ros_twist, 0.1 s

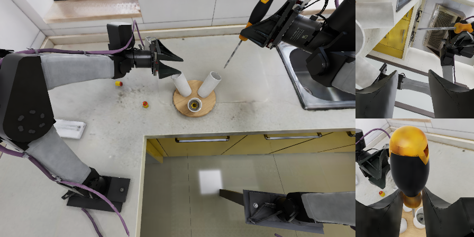R 454 -136 284, 58 82 -1, 76 -54 -37, 24. L 409 63 186, 26 -94 -23, 27 -16 95, 42. Camera 47 9 555, 40 8 -91, 10 -99 -5

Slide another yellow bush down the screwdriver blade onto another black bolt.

right_twist: {linear: {x: 0.069, y: -0.028, z: -0.014}, angular: {x: 0.13, y: 0.23, z: -0.32}}
right_gripper: {position: 0.000}
left_twist: {linear: {x: 0.096, y: 0.067, z: -0.053}, angular: {x: 0.22, y: 0.40, z: 0.43}}
left_gripper: {position: 0.044}
